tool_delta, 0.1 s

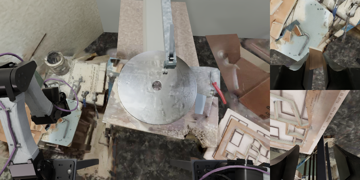R 599 994 -94, 3 100 1, -23 2 -97, 70. L -349 927 210, -19 88 43, 94 4 33, 25. Camera 738, 0 95 32, 100 0 0

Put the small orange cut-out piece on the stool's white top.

R502502495498500501501 L511495576497513497484
